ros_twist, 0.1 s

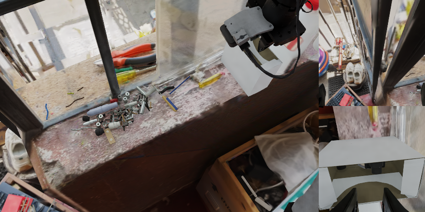R 382 -291 123, 11 2 -99, 97 23 11, 27. L 276 279 303, 83 2 -55, 3 -100 0, 98. Camera 40 5 616, 44 -10 -89, -23 -97 0

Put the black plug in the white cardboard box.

right_twist: {linear: {x: -0.029, y: 0.000, z: 0.075}, angular: {x: 0.00, y: -0.01, z: -0.16}}
right_gripper: {position: 0.027}
left_twist: {linear: {x: 0.000, y: 0.000, z: 0.000}, angular: {x: 0.00, y: 0.00, z: 0.00}}
left_gripper: {position: 0.098}
